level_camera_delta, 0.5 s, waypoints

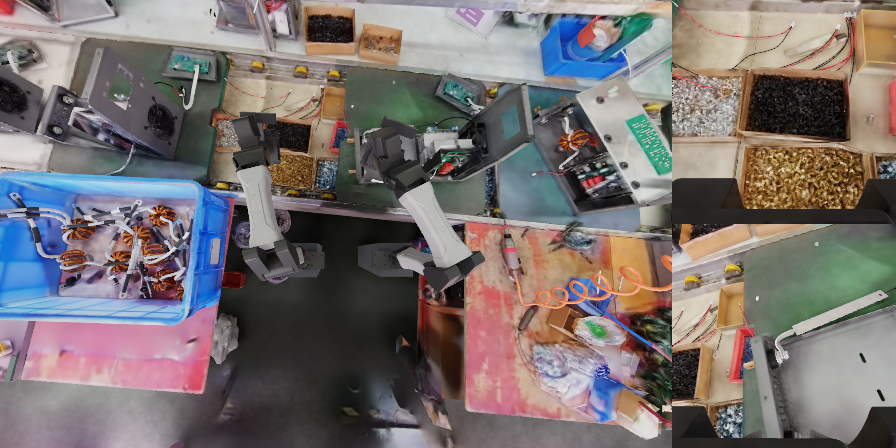R 141 676 307, -1 69 72, 96 22 -20, 42. L -196 717 326, 0 79 62, 100 2 -2, 31. Camera 898, 4 99 12, 100 -4 0

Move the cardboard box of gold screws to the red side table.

R362544507488547533501 L428572521472512501499
